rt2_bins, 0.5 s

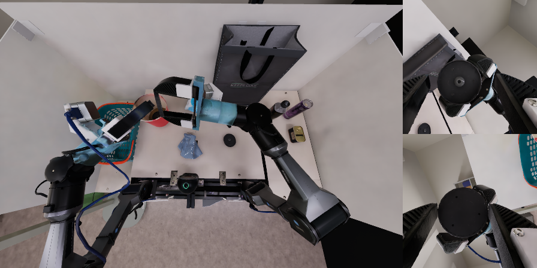R 275 79 420, 17 99 2, -32 8 -94, 74. L 260 113 430, 65 -75 13, -54 -33 77, 93. Camera 110 -25 690, 28 0 -96, 1 -100 0

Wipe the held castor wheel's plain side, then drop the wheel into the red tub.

0 128 127 129 128 127 127 107 130 120 127 128 128 128 0
